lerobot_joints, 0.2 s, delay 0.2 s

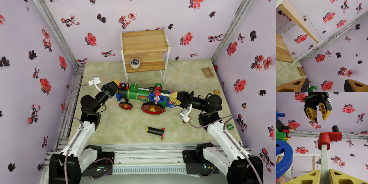R joints 9 55 31 39 -64 -84, 236 -117 322, 28 95 11, -14 -7 99, 7. L joints -11 59 32 42 32 -62, 322 163 339, 72 -66 21, -52 -31 80, 39. Camera -129 44 961, 53 1 -85, -1 -100 -2
{"right_j1.pos": 8.9, "right_j2.pos": 55.2, "right_j3.pos": 30.8, "right_j4.pos": 38.7, "right_j5.pos": -64.1, "right_j6.pos": -84.0, "right_grip.pos": 8, "left_j1.pos": -10.5, "left_j2.pos": 59.3, "left_j3.pos": 32.2, "left_j4.pos": 42.4, "left_j5.pos": 32.4, "left_j6.pos": -62.5, "left_grip.pos": 42}

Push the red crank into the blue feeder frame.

{"right_j1.pos": 6.7, "right_j2.pos": 53.9, "right_j3.pos": 27.2, "right_j4.pos": 40.2, "right_j5.pos": -68.1, "right_j6.pos": -86.5, "right_grip.pos": 0, "left_j1.pos": -6.6, "left_j2.pos": 65.8, "left_j3.pos": 35.6, "left_j4.pos": 46.8, "left_j5.pos": 50.2, "left_j6.pos": -51.0, "left_grip.pos": 41}
